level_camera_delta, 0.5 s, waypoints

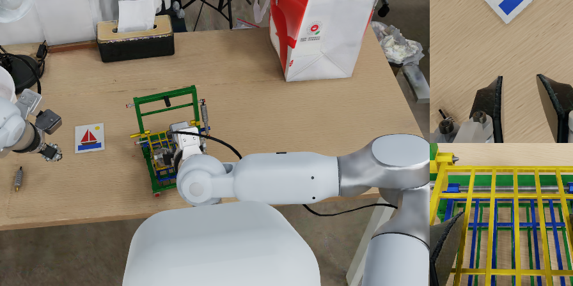R -96 934 738, -23 60 76, 96 0 29, 71. L -387 940 711, 6 90 43, 88 16 -45, 24. Camera 1037, 0 78 62, 100 0 0

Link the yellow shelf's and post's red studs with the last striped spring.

R500500500500500500460 L399533471492433501501
